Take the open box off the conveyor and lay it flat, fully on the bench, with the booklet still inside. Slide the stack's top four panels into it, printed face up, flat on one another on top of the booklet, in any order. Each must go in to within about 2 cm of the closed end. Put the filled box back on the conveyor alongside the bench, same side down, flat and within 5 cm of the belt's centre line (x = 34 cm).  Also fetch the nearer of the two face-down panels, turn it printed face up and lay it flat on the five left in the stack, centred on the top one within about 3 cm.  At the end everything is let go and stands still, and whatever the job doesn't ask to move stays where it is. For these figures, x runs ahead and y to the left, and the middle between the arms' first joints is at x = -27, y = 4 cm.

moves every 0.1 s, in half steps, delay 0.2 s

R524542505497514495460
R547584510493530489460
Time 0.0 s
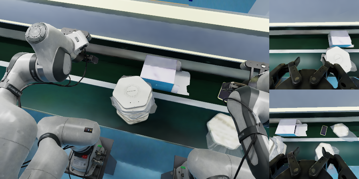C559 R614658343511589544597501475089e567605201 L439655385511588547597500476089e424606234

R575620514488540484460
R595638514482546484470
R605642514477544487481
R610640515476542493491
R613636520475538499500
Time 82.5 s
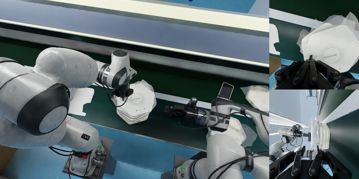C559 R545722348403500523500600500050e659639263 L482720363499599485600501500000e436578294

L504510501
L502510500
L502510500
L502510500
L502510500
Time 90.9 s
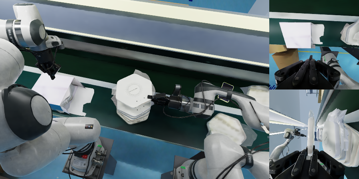C559 R513701357402503517503600501021e656646284 L388671370495596472598500481000e426580277

R356466534493488497490 L433480513489508505500
R356470536493488495490 L449486509489506505500
R357474538490488494490 L459492509491506504500
R357480538490488492490 L467496507491504504500
R356484536492488490490 L470498505493504504500
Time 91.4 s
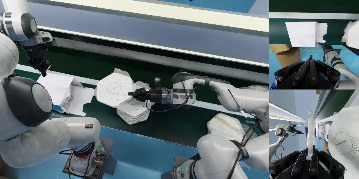C559 R485698361401509507509600499021e643652311 L380667371494595470598500479000e426579281

R356492534491486488490 L470498505493504504500
R356496532491482486490e346416591 L472498504493504504500
R370510531492482481490e342394572 L477500505492504502500
R382522532493480479490 L485500505494502501500
R406532531495480477490 L493500506
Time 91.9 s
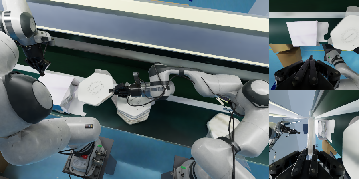C559 R457698364401515497515599494021e620650330 L378667371492594468597500477000e425579283

R426536535497482476490
R446532534497484478490
R460528533500486482490 L503498497
R473520526500488484490 L503500495
R482514522501490487490 L501500496
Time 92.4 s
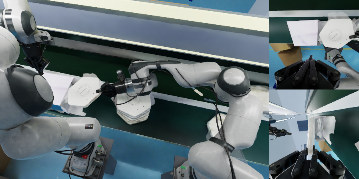C559 R440707368404525488527596492021e597640338 L376667372492594466597500477000e425579287

R493502516500490490490 L503500497
R502494510501492494490 L503500497
R508488508501492494490 L503500497
R511486506501494496490 L503500497
R511488504501494496490 L503502497
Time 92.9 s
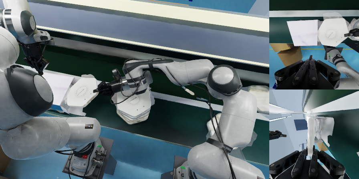C559 R437710370405529486530595492021e590637339 L376667372492594466597500477000e425579286

R511488502501494496490 L503502497
R509488502501494496490 L503504497
R507490503501496496490 L503504497
R504492501 L502504498
hold
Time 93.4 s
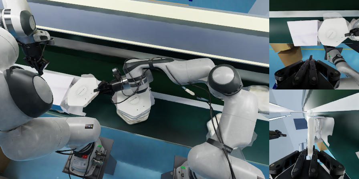C559 R438709371406530484531595493021e589635338 L377667372492594466597500477000e425579286

R499502496
R499506494
R499506496
R500504498
hold
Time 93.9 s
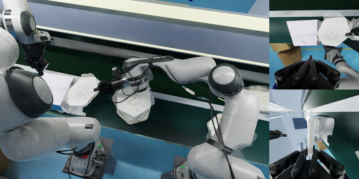C559 R438709371407532483533594494021e589632337 L377667371492594466597500477000e425579286

hold
hold
L464526514504500499500
L430552528506498499500
L401576536508498498500
L386592540505500497500
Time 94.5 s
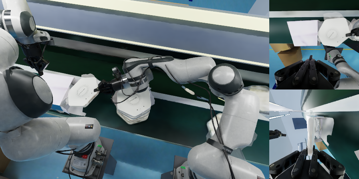C559 R438709370407532483533594494021e589632337 L374669373492595469597501477000e424579288

L378596543505500497500
L379596547505500497500
R500496502 L381592553505500497500
R501496504 L380588557505500495500
R501496504 L378588560505500495500
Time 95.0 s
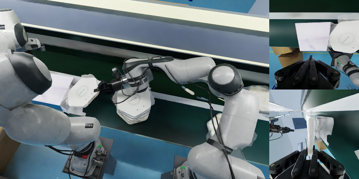C559 R438709370407531483533594493021e589633337 L354686378492596475598502478000e421579301

R501496504 L374588561507498494500
R476506503 L372592561507498496500
R451518503 L370594560507500496500
R428528508502500498490 L381606555505500497500
R411536514 L392618550
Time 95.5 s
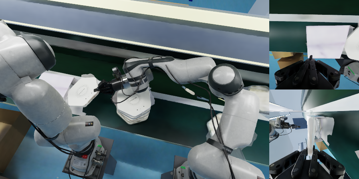C559 R437709370406530483532595493021e587634338 L334701386495598481598501480000e415584322

R406546521503502495490 L431628540
R407552525503502495490 L464632531501502496500
R410552530503504497490 L493608524
R413552532504504499490 L508580517
R415552533504504501490 L513546512
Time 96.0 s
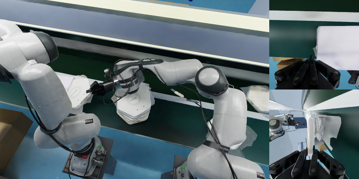C559 R422714371406530483531595495021e576641340 L323721390495598481598501480000e409593338

R413552532505502503490 L516524507505500497500
R412556530507502503490 L517514504505498497500
R410558528507502503490 L519512502505498497500
R407556525507500503490 L517510502505498495500
R405558523509500502490 L519508502505498495500
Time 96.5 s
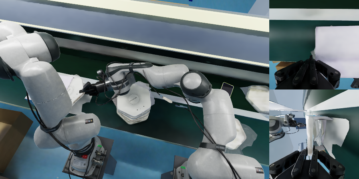C559 R409720374405527484528596496021e563651340 L324726391494598481598502479000e408596342

R403560524508500500490 L520508500503498493500
R402562522508500498490 L520508500503498493500
R428554516507500496490 L520508500503498493500
R454546512505500495490 L520508500503498493500
R475544508506500490516 L520508500503498493500
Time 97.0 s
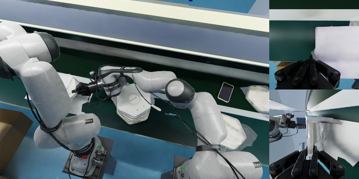C559 R395725377404523485523597500022e551661337 L324726391493598481598503479000e408596342

R489542507508498488515e461494480 L520508500503498493500
R516540500507498486515e487474495 L520508500
R535526490507498486508 L516506498
R546504486506498489500 L508502498
R555496482505498487500
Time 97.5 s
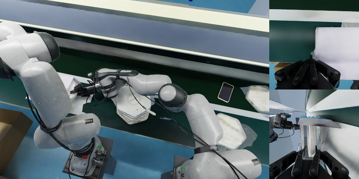C559 R394732379404526486526597502037e546663335 L326727392496598483598501480000e408596341

R559498481505498485500
R556502477505498485500
R548506477505498485500
R540508477505498487500 L497498497
R528508479506498489500 L497498497
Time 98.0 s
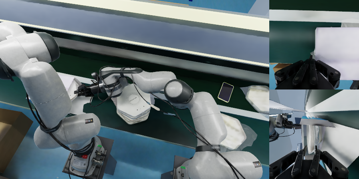C559 R401730378405528486528596502037e552659337 L327727392497598483598500480000e408596341

R519508484504498489500 L497498497
R513508487504500489500
R510508490504500491500
R510508492504500491500
R511508493504500491500
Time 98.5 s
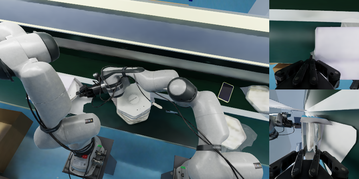C559 R404730376405529485529596503037e555657338 L327727391497598483598500480000e408596341

R509506494504500491500
R507504496503500493500
hold
hold
R496504499
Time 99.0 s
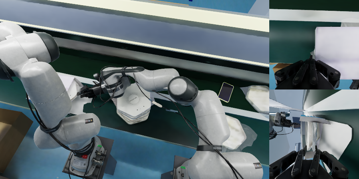C559 R405731376406532486532595504037e555654338 L327727391497598483598500480000e408596341

R494504499
R494502501
R497500503
R497500505
R497500505
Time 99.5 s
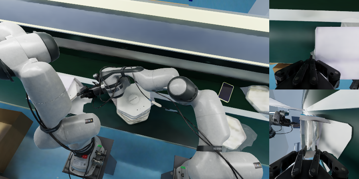C559 R405731375407533486533594505037e554653338 L327727391497598483598500480000e408596341

R497500505
R497500505
R497500505
R497500503
hold
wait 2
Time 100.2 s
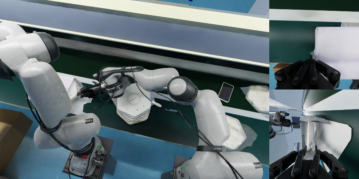C559 R405731376407533486533594505037e554653338 L327727391497598483598499480000e408596341

hold
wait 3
R500496500
R500496500
hold
hold
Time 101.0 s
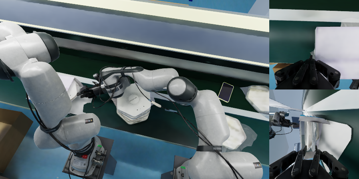C559 R405731376407533486533594504037e554654338 L327727391497598483598499480000e408596341

hold
R498494498500498502478
R494488501499498504478
R476488503499500506482
R462490506499500506492
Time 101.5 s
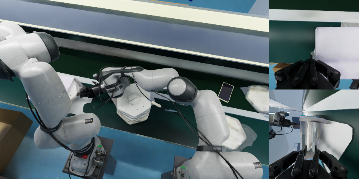C559 R404731376406533486532595504023e553654337 L327727391497598483598500480000e408596341

R450496507499502506500
R442500507
R442502507499502506500
R445500510
R451500511
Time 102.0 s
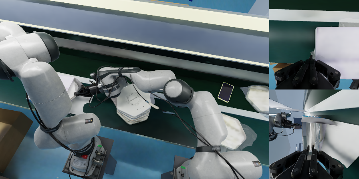C559 R397729377405530487529596503015e549657336 L327727391497598483598500480000e408596341

R458500513501500504500
R466502512
R469504509503500503500
R477504507
R480504504e469502482
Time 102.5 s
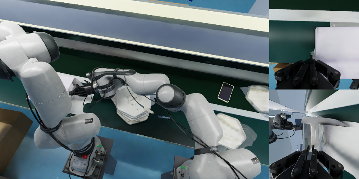C559 R390729378404527489527596501015e542661333 L327727391497598483598500480000e408596341

R486502503e477498487
R493502504
R494498501
R494496501
R496496499
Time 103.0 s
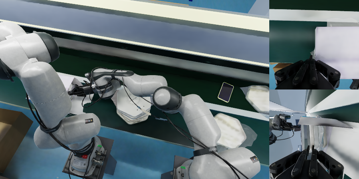C559 R388730379404526489526597500015e539663331 L327727391497598483598500480000e408596341

R496496499
R496494499
R498494498 L502504502
R497494497 L504504501
R497494497 L504504501
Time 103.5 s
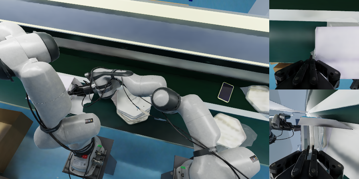C559 R388730379404526489526596502015e538662330 L326727391496598483598500480000e408596341

R497494497 L504504501
R500494498 L504504501
R500494498 L504502499
R500494498 L504502499
R500494498 L504502499
R500494498 L504502499
R512478481497502507508 L488464503
R525462466497504513508 L471428506
R522450452497510515506 L469388507
R523442446498514517500 L468358503
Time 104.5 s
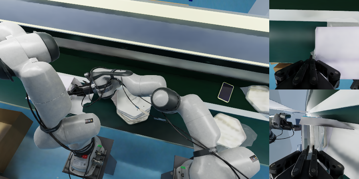C559 R387729378404525490525597503024e539662331 L326726392497598482598500480000e408595340

R517448457497510513500 L473342500
R517464474498506509500e544500521 L480338494
R503488493499504506500e511502506 L484348493
R487500507 L486360493
R470502511499502506500 L488380492
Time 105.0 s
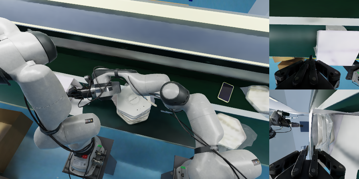C559 R388721371402518495518598501023e544661334 L322701394497598483598499479000e410591334

R456504516499502506500 L488394492
R449510519497502507500 L488410492
R446508522495502507500 L488420492
R460506521495502507500e447520465 L488434492
R476506522495502505500e464512475 L488444492
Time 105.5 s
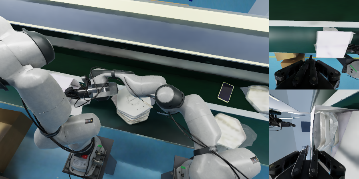C559 R380721371401515495515599502024e538662330 L321684394497599483598499479000e411588329

R492504520495502503500 L490460492
R502504520 L492470492
R508502519496502499476 L492478490
R510502516496502499476 L492480490
R509502512496502499480 L492480490
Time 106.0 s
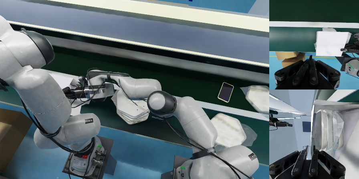C559 R376721372401512495512599502020e532664326 L320680394497598483598499479000e411587328

R504494507496500501490 L494482491
R503496503500500500494 L497486495
R504502501502500498495 L499492496
R504504501502500498495
R504504501
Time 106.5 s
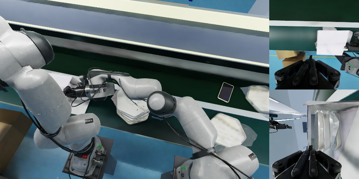C559 R377721373401512495512599500004e533664327 L319677393497598483598500480000e411587328

R504504501 L500504500
R504504501 L500504500
R504504501 L500504500
R515456495501500506495 L500504500
R526410486501500514495 L500504500
R555382469502500516496 L500504500
R579362450500498518496 L500504500
R605364430500494516496 L500504500
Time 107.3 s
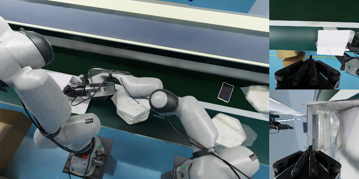C559 R379716374401510497510599500003e539661330 L319677393497598483598500480000e411587327

R619358416502490518496e664416558 L500504500
R630362410504490518496e670416544 L500504500
R637370406505490515496
R642380409505492511496
R643384415505492511496
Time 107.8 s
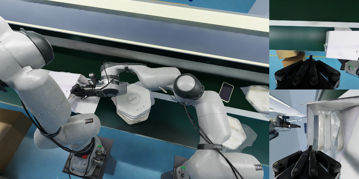C559 R401704366401510497510599497003e563652339 L319677393497598482598500480000e411587327

R643386425505494513496
R641386434507494515496
R642386446508496517496e652408456
R640384455506498517496e649402440
R639384463506498519496
